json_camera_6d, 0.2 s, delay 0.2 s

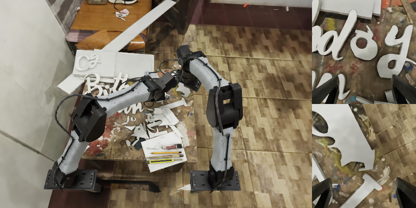R 154 -93 959, 9 31 95, 87 43 -22, 86. L -27 -50 934, -13 -7 99, 99 -10 12, 71. Camera 883, 1 -48 -88
{"right": {"position": [0.154, -0.093, 0.959], "rotation": [0.477, -0.848, 0.232, 0.874, 0.432, -0.222], "gripper": 0.086}, "left": {"position": [-0.027, -0.050, 0.934], "rotation": [-0.088, -0.993, -0.078, 0.988, -0.097, 0.122], "gripper": 0.071}}

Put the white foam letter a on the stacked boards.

{"right": {"position": [0.154, -0.093, 0.959], "rotation": [0.477, -0.848, 0.232, 0.875, 0.431, -0.222], "gripper": 0.086}, "left": {"position": [-0.047, -0.093, 1.002], "rotation": [-0.374, -0.902, -0.217, 0.881, -0.419, 0.219], "gripper": 0.074}}
